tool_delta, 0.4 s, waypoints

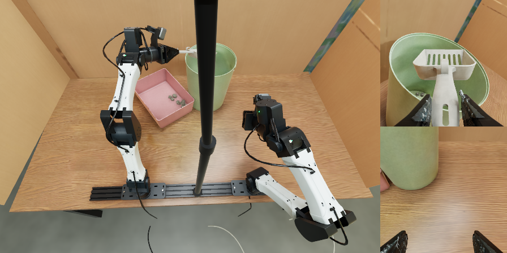R 245 600 420, -2 58 81, 100 0 2, 51. L -64 512 682, 84 23 48, 54 -38 -75, 21. Camera 909, 0 86 52, 100 0 0

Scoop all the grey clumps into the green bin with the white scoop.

R500500500500500500501 L501484435508503516479
